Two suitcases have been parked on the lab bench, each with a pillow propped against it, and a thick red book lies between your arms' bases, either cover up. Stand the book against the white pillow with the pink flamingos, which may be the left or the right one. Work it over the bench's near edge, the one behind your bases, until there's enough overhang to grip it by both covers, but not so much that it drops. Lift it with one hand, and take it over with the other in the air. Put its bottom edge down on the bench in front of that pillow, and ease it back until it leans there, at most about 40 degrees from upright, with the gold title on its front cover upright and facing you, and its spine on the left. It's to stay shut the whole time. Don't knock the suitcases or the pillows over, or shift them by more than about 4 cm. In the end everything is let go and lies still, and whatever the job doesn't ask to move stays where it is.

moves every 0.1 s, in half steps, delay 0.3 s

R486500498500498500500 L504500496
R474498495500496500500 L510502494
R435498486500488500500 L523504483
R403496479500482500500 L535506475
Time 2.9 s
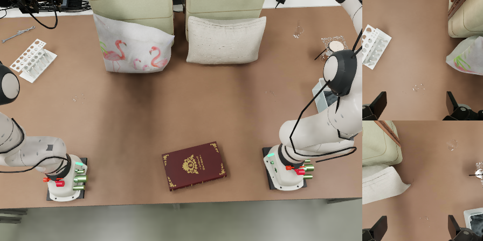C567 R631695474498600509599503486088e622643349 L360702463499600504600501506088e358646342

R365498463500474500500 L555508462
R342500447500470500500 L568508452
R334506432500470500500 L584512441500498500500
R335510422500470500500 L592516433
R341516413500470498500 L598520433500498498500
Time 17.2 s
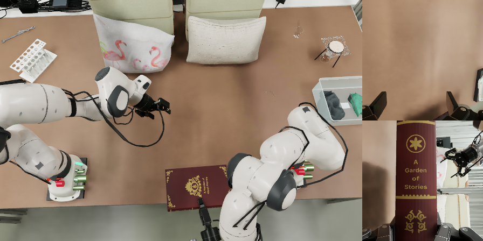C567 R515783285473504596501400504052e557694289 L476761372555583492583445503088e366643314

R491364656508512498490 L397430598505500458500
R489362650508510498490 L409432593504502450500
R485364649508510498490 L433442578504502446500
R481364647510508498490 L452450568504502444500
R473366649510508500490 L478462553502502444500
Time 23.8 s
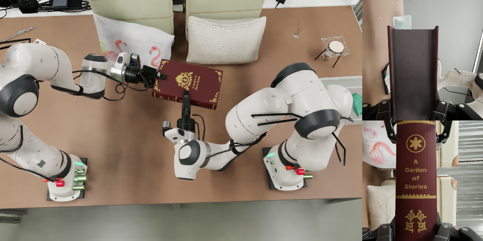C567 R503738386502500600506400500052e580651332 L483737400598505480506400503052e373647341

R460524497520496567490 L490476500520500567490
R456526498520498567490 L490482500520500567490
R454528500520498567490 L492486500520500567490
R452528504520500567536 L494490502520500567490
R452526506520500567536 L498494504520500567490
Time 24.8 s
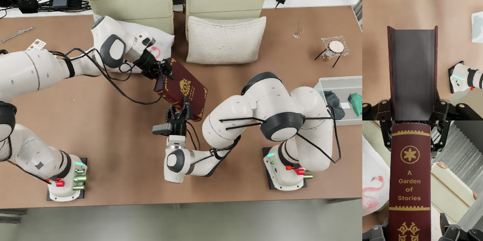C567 R496745386508484598577439483072e562666335 L485732398559579486578439486052e368644325

R443578428512500562500 L511470522514502562490
R447584414508502552500 L501468532514512552490
R453588408506504544500 L491470540514522544490
R465588411501506528500 L466472553511538528490
R475586417496508514500 L442476562509552518490
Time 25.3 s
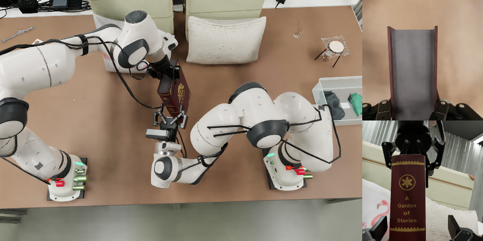C567 R487745378515478596596479480088e554676332 L486734396522597494595478479052e375646330

R486578442494508506500 L420476569506566510490
R495572464494508502500 L402474571504576506490
R502566488494508500500 L392478572504580504490
R506562504494506500500 L388484568504582504490
R506560510494506498500 L386496558504584502490
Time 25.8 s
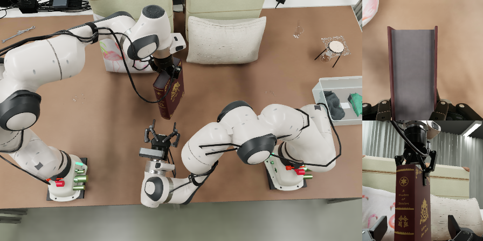C567 R480749361518477596598494481088e548687323 L482735403507600495588492453052e381648337

R508558510494504498500 L386504550504584502490
R508558508494504498500 L384510546502584502490
R508558508494504498500 L386512546504584502490
R506552508 L388512548504582500490
R500540506 L390510550506578500490
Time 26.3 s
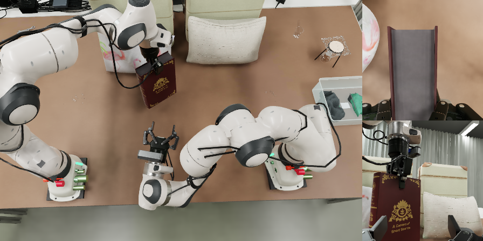C567 R480750360519478596598495479088e547690322 L466739416504600493554492416052e378648339

R496522504 L398500546506566500490
R494508500 L405492541506556502490
R496496498 L423482529506538502490
R498494498 L439476520506526502490
R500494498 L454472510506516502490
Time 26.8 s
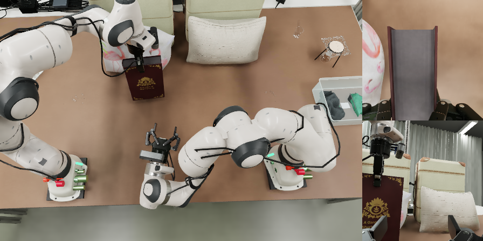C567 R481758361521479595597494477088e545693322 L451747425501600491511491401052e376648341

R500494500 L462470503506510502490
R500494500 L466470499506508502490
R502494502 L466468499506506504490
R502494502 L466468499506506504490
R502494502 L466468499506506504490
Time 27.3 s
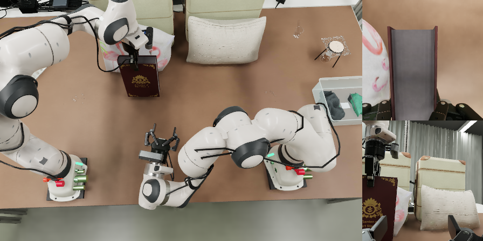C567 R481758361521480596597495477088e545694322 L446749429501600492499492400052e375648342

R502496502 L470470499504506502490
L476478497
L484488495
L492498494
L498504496
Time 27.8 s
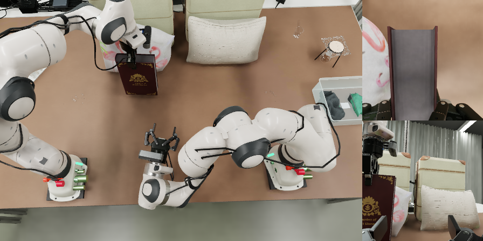C567 R480757361521480596597495477088e545693322 L443746429501600495497495400052e373647340

L504506500
L506504502
L506502504
L506502504
L506502504
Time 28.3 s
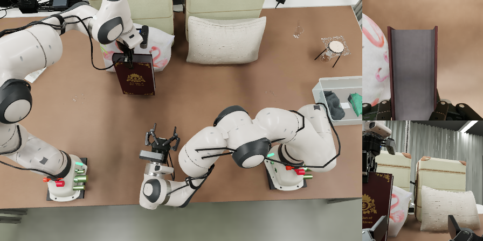C567 R481757361521480596597494478088e545693322 L441744428500600494496494400052e372646338

L506502504
L506502504
L506500504
L506498504
L506498504
L504498502
hold
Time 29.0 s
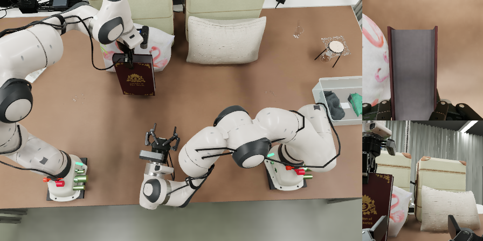C567 R481757361521480596597494478088e546692322 L441745428500600494496494400052e372646338

hold
hold
hold
hold
hold
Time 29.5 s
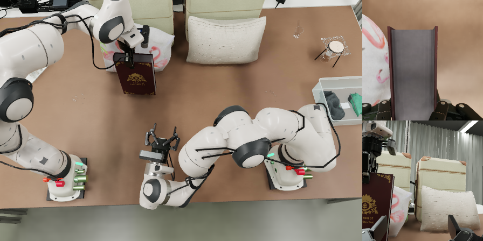C567 R481757361521480596597494478088e546692322 L442745429500600494496494400052e373647339

L500506508500498500490
L503512516498498498490
L505522532496496498490
L506530546492496496490
L506536554492494494490
L506538556490494494490
L508534546490496494490
L509528534490498494490
L509518528488498494490
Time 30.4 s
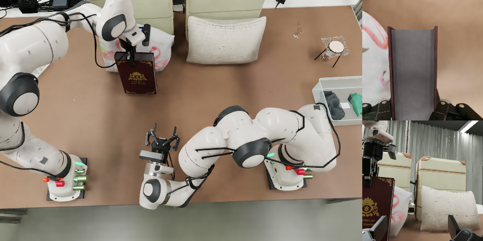C567 R481757361521480596597494478088e546692322 L442749434500600492498492400052e375649344

L507510528484500495490
L507510532482500495490
L507512538480500495490
L509512540478498495490
L509512542478498495490
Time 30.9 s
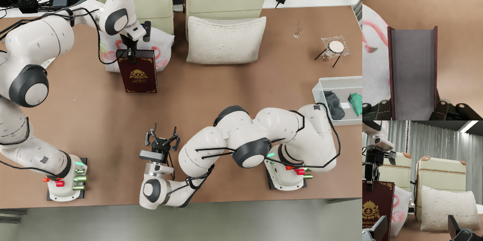C567 R481757361521480596597494478088e546692322 L442752440500599486499486401052e378653353

L509512538480498495490
L509512536482500495490
L511512526486500496518
L511510518490500496518
L510510512492498496518
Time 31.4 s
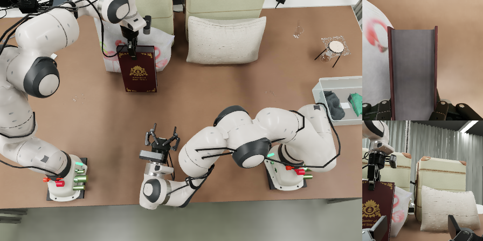C567 R481757361521480596597494478088e546692322 L442753446501597476499476403052e380659362

L506514508492498496511
L504514506492498496500
L502514508492498496500
L502500514492498496500
L503488520494498498500
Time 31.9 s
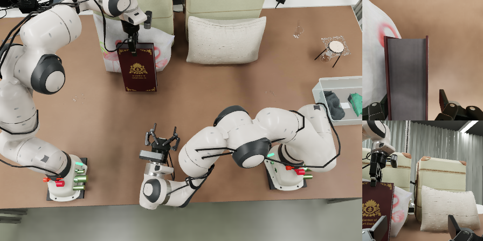C567 R481757361521480596597494478088e546692322 L443750450501596473498473404070e382663367

L503466524494498498500
L503452528
L502448488504498498508
L502450450512498498508
L501460418516498499513
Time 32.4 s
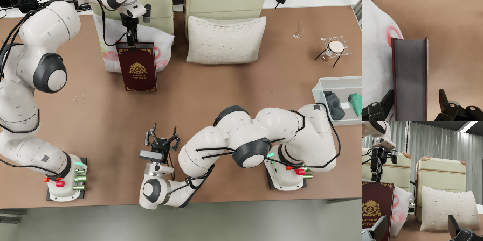C567 R481757361521480596597494478088e546692322 L443742452502596472498472404070e382664368

L499466400518496499507
L491486410516496501508
L484506429512494502500
L480526455508494502500
L483540477504494502500
